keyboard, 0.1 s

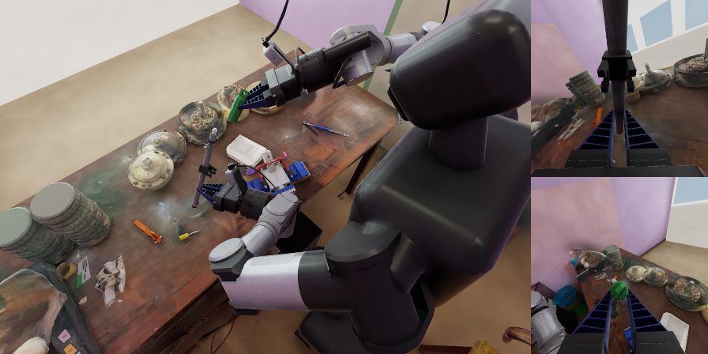R -60 489 528, -94 29 -18, -12 22 97, 27. L -198 747 430, -92 6 39, 39 38 84, 18. Camera 910, 0 85 53, 100 0 0

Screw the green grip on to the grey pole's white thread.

R> x27 L> d3 r1 w4 e1 j1 x18
